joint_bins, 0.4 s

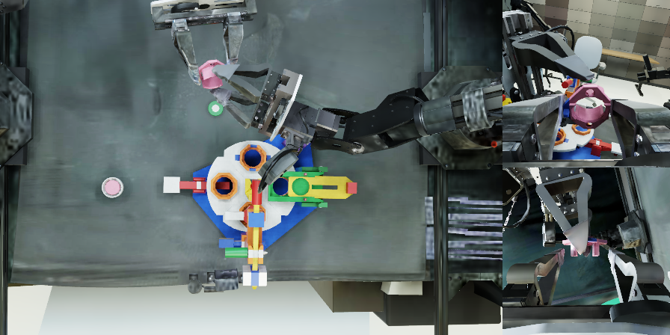R joints 10 3 43 -142 54 83, 19 13 228, 32 95 0, -28 10 -95, 58. L joints 31 34 -7 -80 108 109, 40 21 226, -99 -16 -1, -16 97 16, 43. Camera -122 0 852, 3 -6 -100, 0 -100 6

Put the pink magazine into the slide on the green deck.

128 128 128 127 128 129 0 128 128 128 129 128 128 0
